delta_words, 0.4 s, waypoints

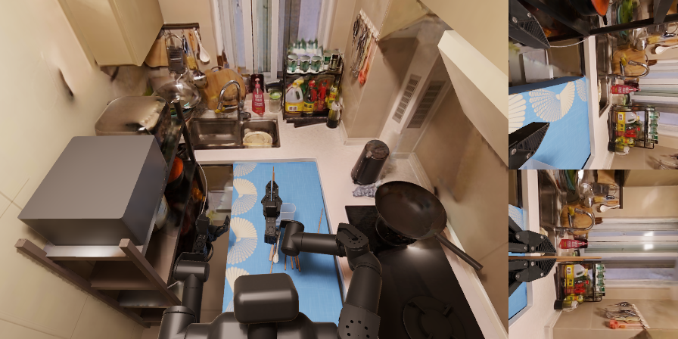R 59 970 754, 6 -6 100, 100 0 -6, 10. L -214 1116 694, 16 28 94, 99 -1 -17, 108. Camera 1306, -2 75 66, 100 3 0

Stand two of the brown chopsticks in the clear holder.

R down 105 away 1 tipaway 0 close 10
